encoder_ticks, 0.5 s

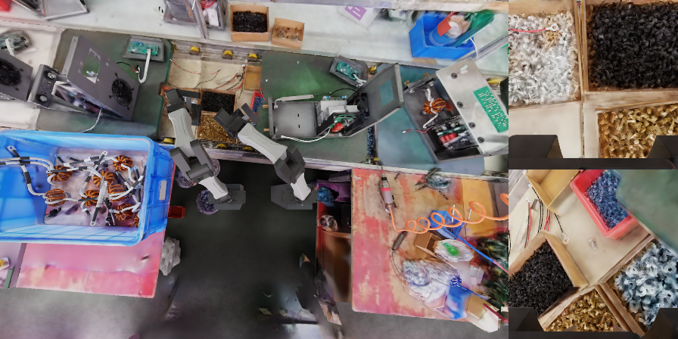R joints 50 125 105 -46 32 94, 379 166 80, 62 -7 -78, -62 -65 -44, 42. L joints 24 113 87 -43 12 30, 391 360 60, 40 -4 -91, -14 -99 -1, 31. Camera 40 84 898, 12 -4 -99, 0 -100 4
2613,3476,3245,1528,2407,3113,42,2324,3337,3043,1556,2182,2388,31

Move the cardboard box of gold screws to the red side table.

2613,3476,3245,1528,2407,3113,42,2324,3351,3011,1601,2183,2390,30
